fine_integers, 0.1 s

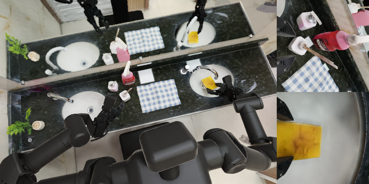R 324 -547 -64, 51 14 -85, 27 -96 0, 77. L 318 148 176, 52 -36 -77, -57 -82 0, 44. Camera 155 65 1029, 22 -5 -97, -21 -98 0
32450,-54675,-6382,-29242,-4013,-8357,7700,31827,14759,17621,26507,-8326,9570,4385

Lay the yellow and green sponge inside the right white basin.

33677,-54505,-9152,-29234,-4034,-8350,6358,31827,14759,17621,26519,-8327,9553,4354
